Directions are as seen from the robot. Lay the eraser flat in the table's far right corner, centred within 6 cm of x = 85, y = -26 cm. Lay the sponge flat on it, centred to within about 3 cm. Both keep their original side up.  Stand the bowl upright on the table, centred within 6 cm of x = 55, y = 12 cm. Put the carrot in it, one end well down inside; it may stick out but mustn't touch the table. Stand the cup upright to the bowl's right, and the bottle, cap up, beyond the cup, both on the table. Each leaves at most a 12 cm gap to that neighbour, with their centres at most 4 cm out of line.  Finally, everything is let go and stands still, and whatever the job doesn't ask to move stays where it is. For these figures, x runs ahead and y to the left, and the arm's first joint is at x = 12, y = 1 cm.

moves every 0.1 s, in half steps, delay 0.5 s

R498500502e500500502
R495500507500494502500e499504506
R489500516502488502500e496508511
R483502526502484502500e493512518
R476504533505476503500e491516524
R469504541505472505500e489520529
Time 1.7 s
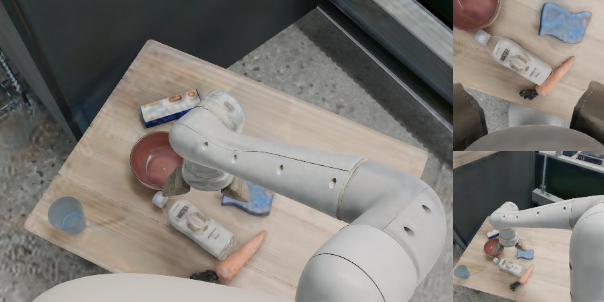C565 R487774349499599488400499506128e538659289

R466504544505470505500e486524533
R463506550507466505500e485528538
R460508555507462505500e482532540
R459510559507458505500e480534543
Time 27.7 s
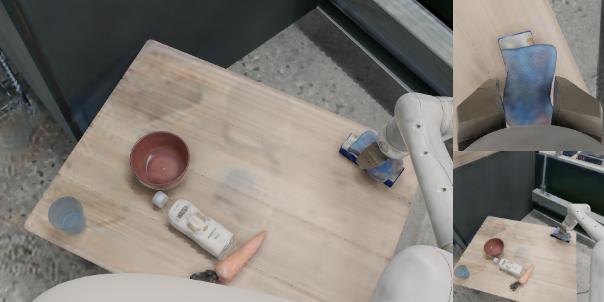C565 R585808391490598514420501440071e576711291

hold
R498488500
R498476500
R498466502
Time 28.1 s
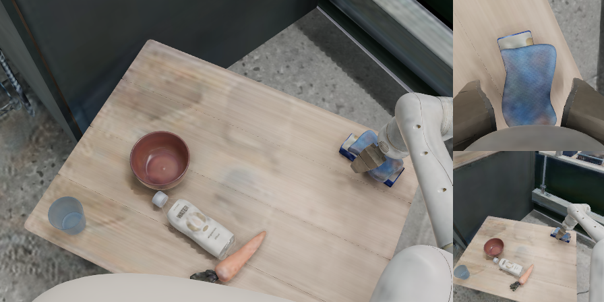C565 R585808391490598514420501440098e576711291

R498466502
R498466502
R498466502
R499464504
R497472505
R497484505
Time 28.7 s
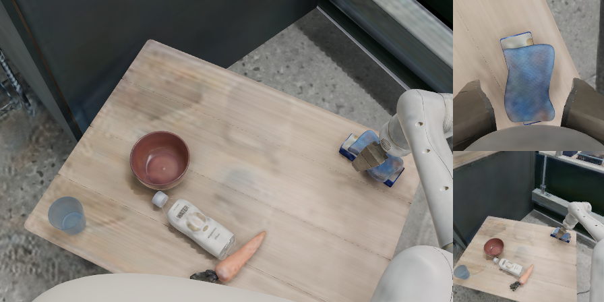C565 R585805391490599514420500440098e576709290

R496494503
R496496503
R496496503
R496496503
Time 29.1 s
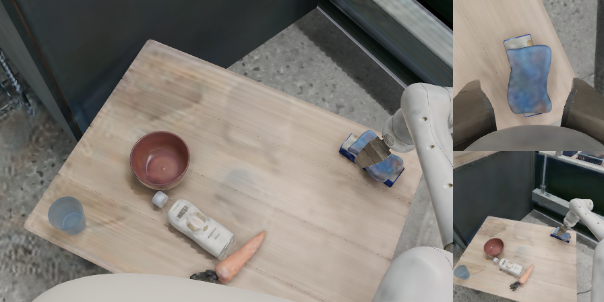C565 R586799391490599514420500440098e576706289

hold
hold
hold
hold
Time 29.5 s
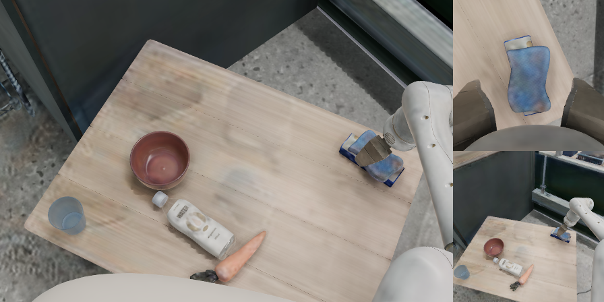C565 R586798391490598514420501440098e576706289

R478502502e493496506
R418506506492496500500e475486526
R338510508482488500500e445476552
R268510502475480497500e417466574
R226510478472478491500e396456580
R214508448471474486500e377448580
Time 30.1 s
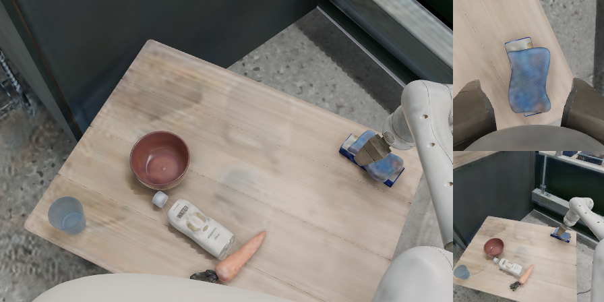C565 R585797391490598514420501440098e574705290

R224504417471472479500e364446574
R252500393474474471500e358446565
R290498381479474467500e359450551
R333496383487474468500e371454536
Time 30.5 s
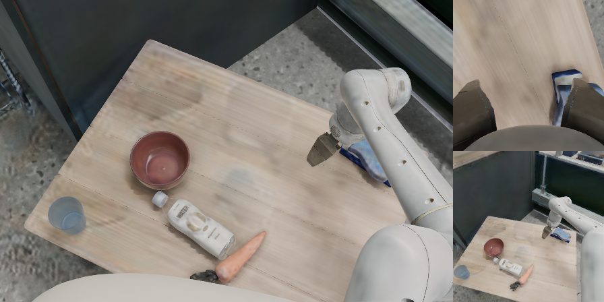C565 R551800390491600499423493436098e563700299

R379492396494476471500e390460522
R421492420497482476500e416470511
R456494454499488486500e448482506
R482498483501494494500e480492502
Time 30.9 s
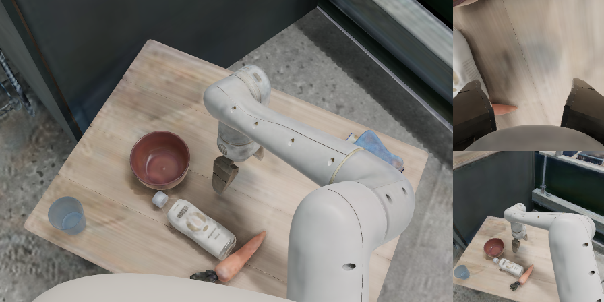C565 R499801371510597478432491428098e538690313

R497498496
hold
hold
hold
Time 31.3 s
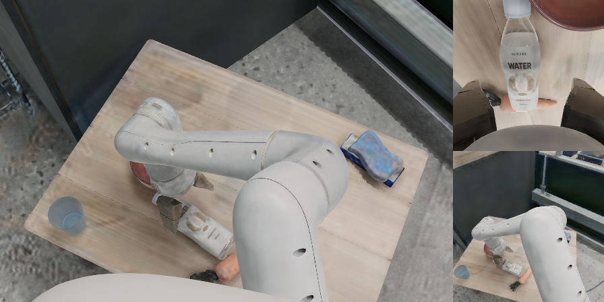C565 R477800353531592476440499420098e518683318

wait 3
R500512500
R500522500
R500526498
R502524498
R502522498e485500505
R502520500e483498506
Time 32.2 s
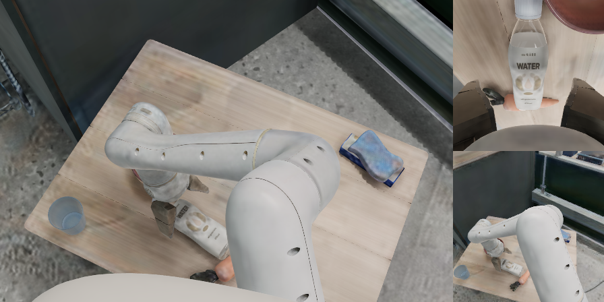C565 R476800351533591477442501419098e516682318

R500514500
R498514500
R500516500
R502514500
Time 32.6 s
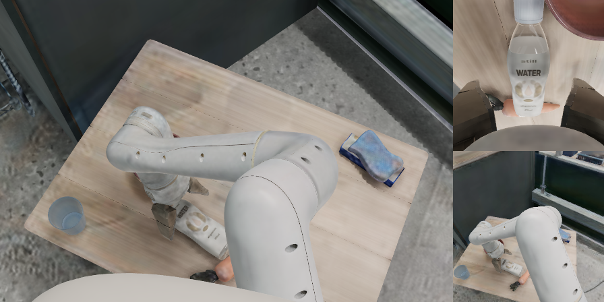C565 R476804351533592477442501419098e515684319

R500512500
R500512500
R502512500
R502512500
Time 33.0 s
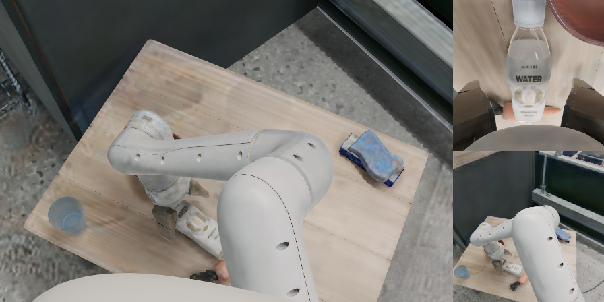C565 R476807351533591477442501419098e513684320

R502512500
R502512500
R500512500e490498502
R500512500e488498502
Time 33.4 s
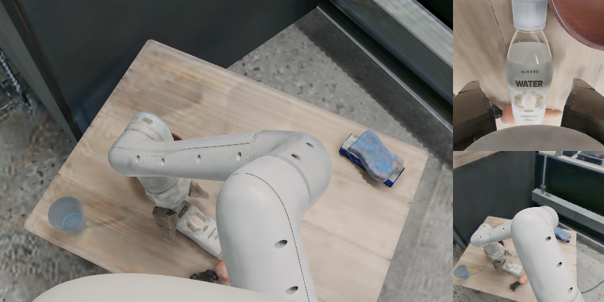C565 R476808351533591477442501419098e513685320

R500510500
R500510500
R502510500
R502510500
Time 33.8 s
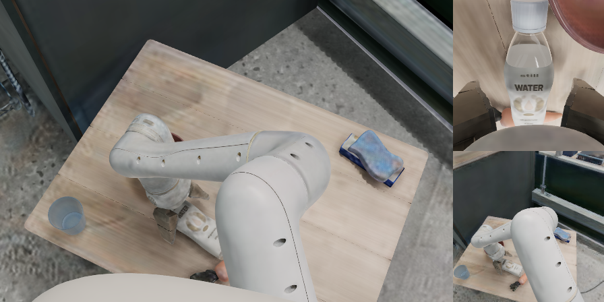C565 R476810351533592477442501419098e513686321

R502508500
R500506500
hold
hold
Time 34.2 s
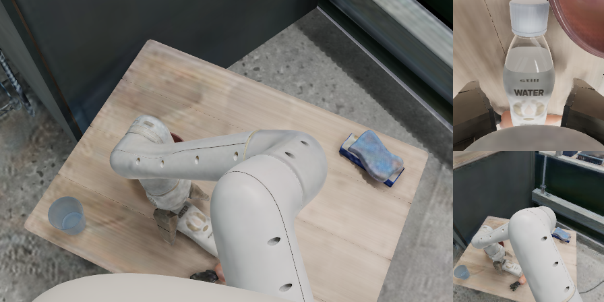C565 R476812351533591477442501419098e511686321

hold
hold
hold
hold
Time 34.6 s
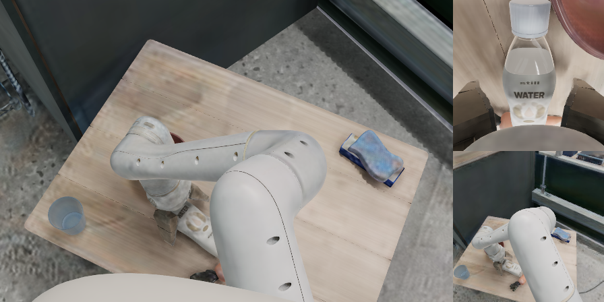C565 R476813351533591477442501419098e511686322

hold
R500500500500500500460
R500500500500500500460
R500500500500500500460
R500500500500500500460
R500500500500500500460
R500500500500500500460
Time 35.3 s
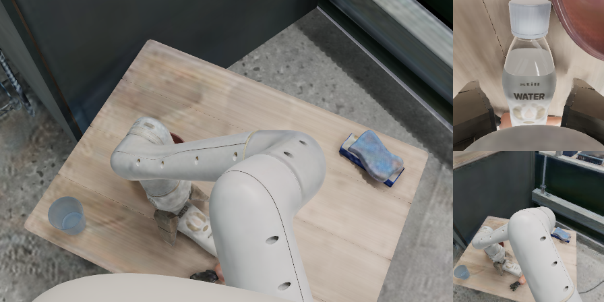C565 R476813351533591477442501419091e511686322

R500500500500500500460
R500488500
R500476500
R500466500
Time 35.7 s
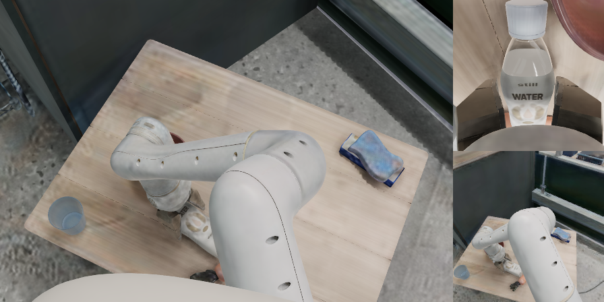C565 R476813351533591477442501419063e511686322

R500466500
R500468500
R500468500
R500466500
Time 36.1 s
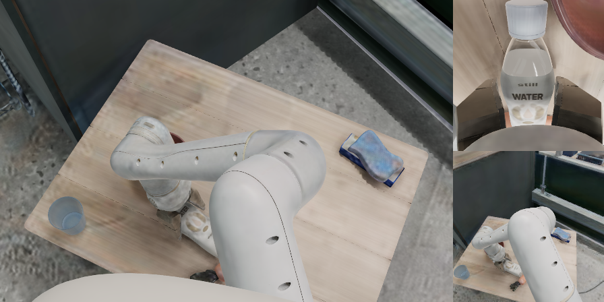C565 R476812351534591477442501419063e511686322

R500468500
R502468502
R502466502
R500466500
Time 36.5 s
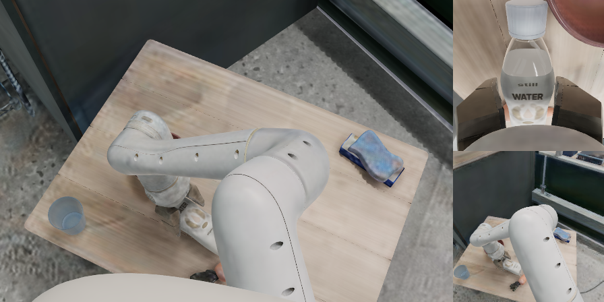C565 R476806351534591477442501419063e512683320

R500466500e495472485
R500466502e494470483
R500466502
R500468500
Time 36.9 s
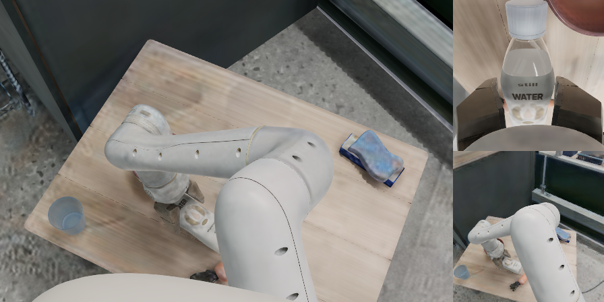C565 R476800351534591477442501419063e513679317

R500470500
R500468500
R498466500
R498466500e491472484
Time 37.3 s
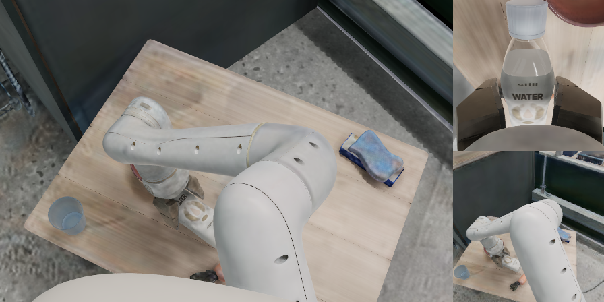C565 R476794351533591477442501419063e512675315

R498468500e488470482
R498466502
R500468500
R500468500
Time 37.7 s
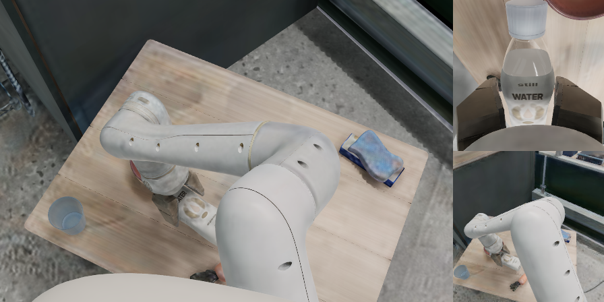C565 R477788351534591477442501419063e513672313

R500468500
R498480500e491482487
R498490500e490486492
R500496500
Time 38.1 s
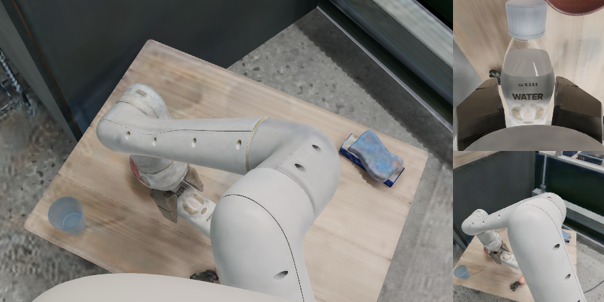C565 R476783351534591477442501419063e512668310

hold
hold
hold
R502500498498500502490e504500499
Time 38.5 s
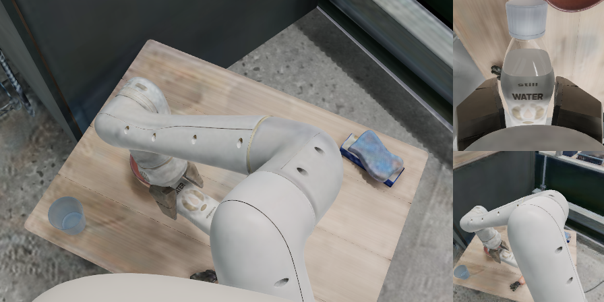C565 R476778351533591477441501419063e512665308

R504502497495498505490e508504500
R507506496491498508490e513508504
R510510498488498511490e520514506
R512512498487496515490e526518507
R513514495484494520490e532522508
R516516497482494524490e538526509
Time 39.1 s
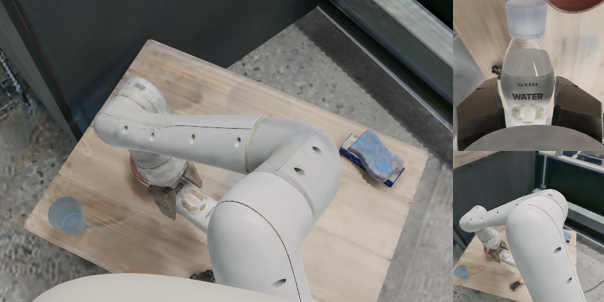C565 R476778351533591477442500418063e511665308

R518518498481494528490e542530508
R518518500482494532490e548534507
R521518502485494536490e554538505
R521516504486494540490e560540502
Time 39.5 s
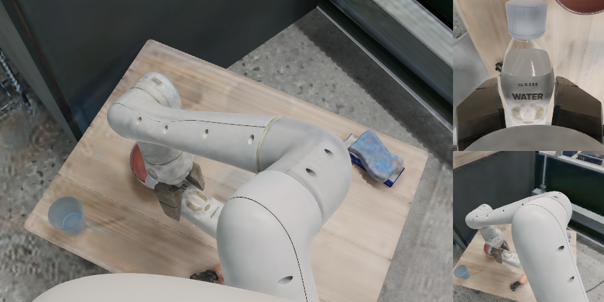C565 R477780350525592469447487416063e515668309

R526514509488494543490e564544501
R529512513491494547490e565546499
R532508516495496548490e568548494
R535506520500498549490e571548490
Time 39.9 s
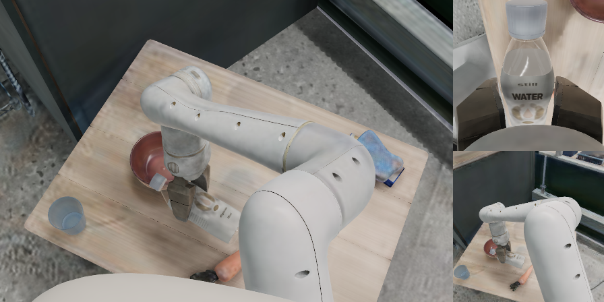C565 R479783350508591459458465416063e523673310

R539504523504500552490e573550485
R544502526508500551490e574552481
R550500527512502549490e573552477
R555498528516504550490e570550474
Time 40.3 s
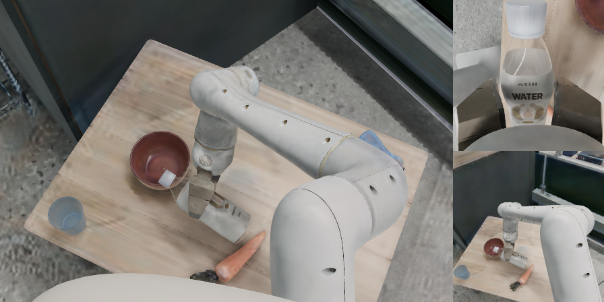C565 R483785352481586452480448417063e535682310

R559496529520508547490e569550470
R563494530523510542490e567548466
R565492528524510540490e562546465
R566492525524510536490e556546466
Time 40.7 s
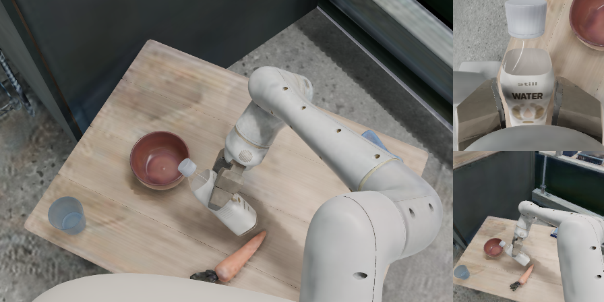C565 R489785357452575455503450414063e549691307

R566494523525510532490e551542467
R563494520524510528490e546538466
R558494517521512522490e540532467
R551494512518510519490e535528471
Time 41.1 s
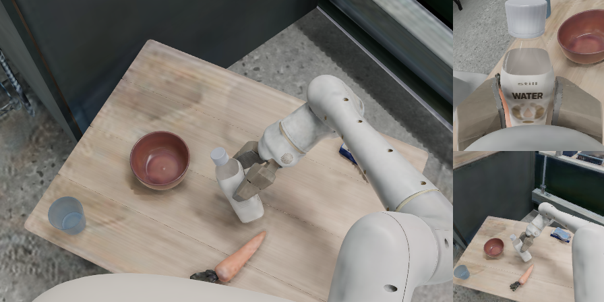C565 R500783364428561467515468407062e562701302

R543494510517508515490e528522476
R532496506513506512490e519516482
R519498504506504507490e512510487
R511500502e507506493
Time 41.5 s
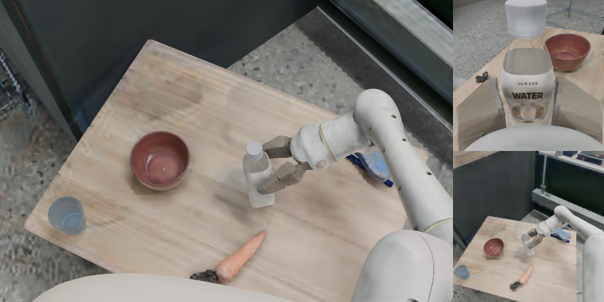C565 R512781369414548482514489402062e571708296

R506500499
hold
hold
hold
